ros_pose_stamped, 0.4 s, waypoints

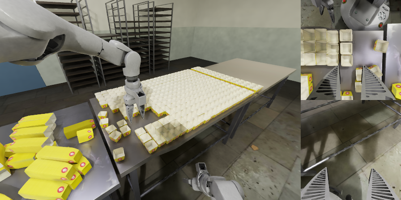R 421 -235 -224, 48 0 -88, -2 -100 -1, 119. L 573 115 168, 0 0 -100, -54 84 0, 65. Base. Camera 42 27 631, 84 1 -54, 0 -100 -2
right_pose: {position: {x: 0.4211, y: -0.2345, z: -0.2242}, orientation: {x: -0.969, y: 0.009, z: -0.245, w: 0.002}}
right_gripper: {position: 0.1188}
left_pose: {position: {x: 0.5735, y: 0.1152, z: 0.1678}, orientation: {x: -0.280, y: 0.960, z: -0.001, w: 0.000}}
left_gripper: {position: 0.0647}
base: {forward: 0.0000, left: 0.0000, turn_left: 0.000}

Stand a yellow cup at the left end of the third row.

finished: true
